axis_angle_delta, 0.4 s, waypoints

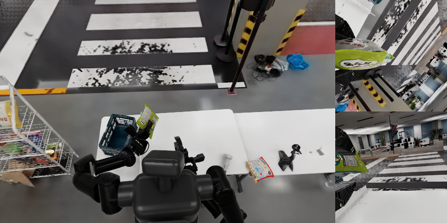R 405 -95 282, 94 21 -28, -30 8 -95, 46. L 550 100 306, 91 -22 -35, 3 -80 60, 49. Camera -190 -1 1524, 56 -4 -83, -8 -100 -1

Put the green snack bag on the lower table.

right position: 0.0 0.0 0.0; rotation: -0.15 0.76 -0.64 0.1; gripper: 4.6
left position: 1.0 -8.0 -3.6; rotation: -0.93 0.19 0.32 28.3; gripper: 4.4
